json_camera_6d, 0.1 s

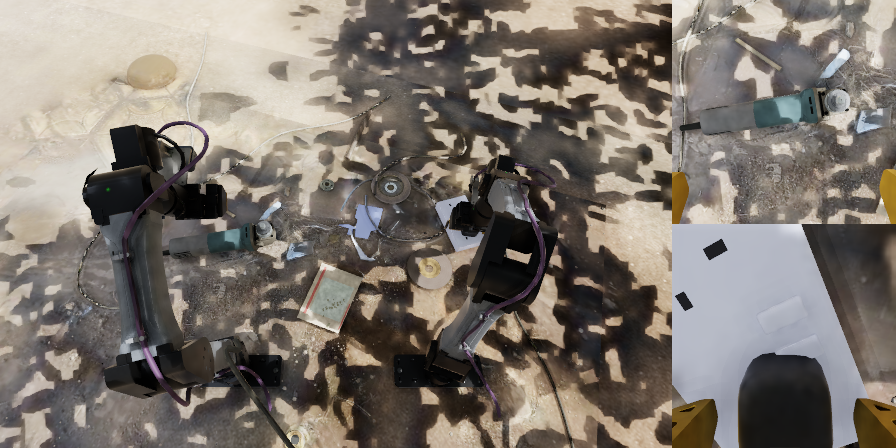R 354 10 983, 3 36 93, 99 13 -9, 63. L -283 -42 732, 1 0 100, 100 -2 -1, 93. Camera 926, -2 -47 -88
{"right": {"position": [0.354, 0.010, 0.983], "rotation": [0.154, -0.924, 0.349, 0.988, 0.132, -0.085], "gripper": 0.063}, "left": {"position": [-0.283, -0.042, 0.732], "rotation": [-0.024, -1.000, -0.002, 1.000, -0.024, -0.006], "gripper": 0.093}}

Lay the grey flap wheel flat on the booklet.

{"right": {"position": [0.348, -0.018, 0.941], "rotation": [0.067, -0.959, 0.276, 0.997, 0.057, -0.044], "gripper": 0.064}, "left": {"position": [-0.283, -0.042, 0.731], "rotation": [-0.024, -1.000, -0.002, 1.000, -0.024, -0.006], "gripper": 0.093}}
